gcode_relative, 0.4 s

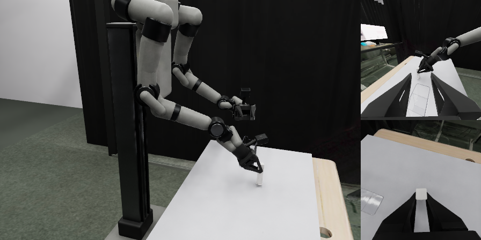R 485 -73 71, 67 21 -71, 31 -95 1, 20. L 410 111 212, 31 -95 0, -95 -31 -1, 44. Base. Camera 522 -1132 644, -30 89 -34, 95 32 0

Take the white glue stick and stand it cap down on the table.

T1 G91 G1 X1.5 Y0.7 Z0.6 A-0.2 B-0.1 C0.2 S17.8
T2 G91 G1 X0.0 Y0.0 Z0.0 A0.0 B0.0 C0.0 S45.0
